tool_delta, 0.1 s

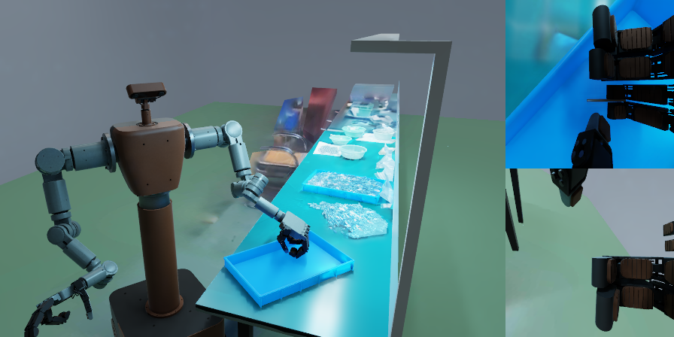R -578 878 960, 56 70 -45, 70 -10 71, 144, tips -79 -43 124, -125 -203 92, -101 -217 86, -14 -82 62, 5 -92 53. L 146 833 1298, -44 90 2, 89 44 11, 10, tips -71 85 98, -68 104 102, -45 113 101, -12 83 62, 8 92 53. Base. Camera 863, 0 34 94, 100 0 0

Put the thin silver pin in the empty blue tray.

R500500500500500500499t500500500i500500500m500500500 L500500500500500500504t500500500i500500500m500500500r500500500l500500500 B500500500
